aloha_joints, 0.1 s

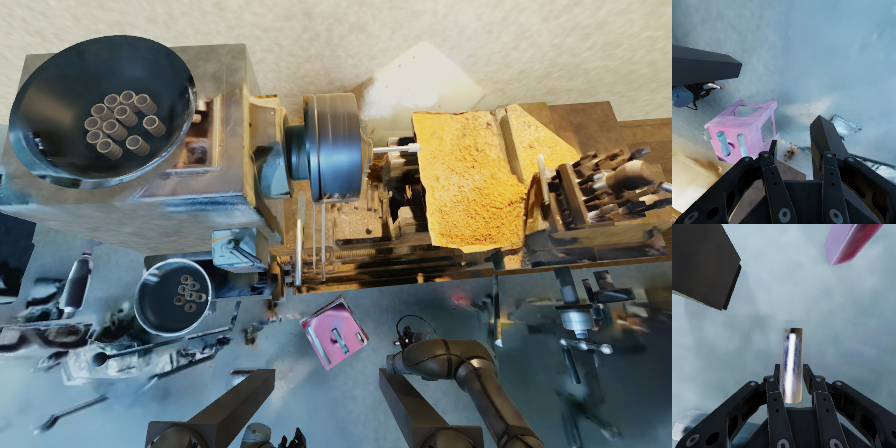R joints -92 -243 -40 7 99 -112, 182 -402 -7, -9 18 -98, 94 34 -2, 37. L joints -195 -191 -126 43 109 42, -101 113 422, 31 -2 -95, -50 85 -18, 54. Camera 343 -60 1646, 27 2 -96, 1 -100 -1
[-3.397, -3.327, -2.207, 0.754, 1.906, 0.739, 0.62, -1.602, -4.235, -0.690, 0.114, 1.722, -1.959, 0.43]

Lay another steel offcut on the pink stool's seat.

[-3.397, -3.327, -2.207, 0.754, 1.906, 0.739, 0.61, -1.602, -4.223, -0.713, 0.123, 1.722, -1.958, 0.00]
